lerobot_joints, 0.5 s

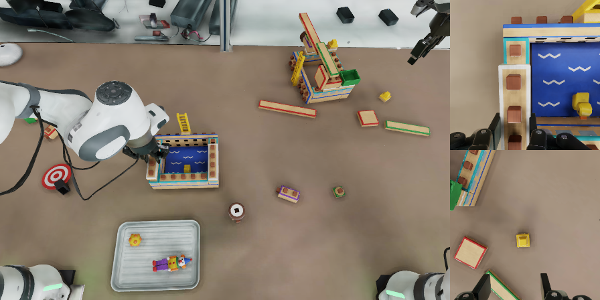R joints -10 37 0 -75 0 111 -45, 720 -640 220, 0 0 -100, 60 -80 0, 57. L joints -21 8 -18 -142 8 151 -47, 382 231 101, 3 -1 -100, 3 -100 1, 32. Camera 11 -1 904, 45 0 -89, 2 -100 1
{"right_j1.pos": -9.8, "right_j2.pos": 37.3, "right_j3.pos": 0.3, "right_j4.pos": -74.7, "right_j5.pos": 0.5, "right_j6.pos": 111.0, "right_j7.pos": -45.3, "right_grip.pos": 65, "left_j1.pos": -21.0, "left_j2.pos": 8.5, "left_j3.pos": -17.8, "left_j4.pos": -142.1, "left_j5.pos": 8.2, "left_j6.pos": 151.0, "left_j7.pos": -46.6, "left_grip.pos": 36}

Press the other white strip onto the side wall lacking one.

{"right_j1.pos": -9.8, "right_j2.pos": 37.3, "right_j3.pos": 0.3, "right_j4.pos": -74.7, "right_j5.pos": 0.5, "right_j6.pos": 111.0, "right_j7.pos": -45.3, "right_grip.pos": 66, "left_j1.pos": -20.9, "left_j2.pos": 9.6, "left_j3.pos": -17.7, "left_j4.pos": -142.5, "left_j5.pos": 8.8, "left_j6.pos": 152.4, "left_j7.pos": -47.0, "left_grip.pos": 0}
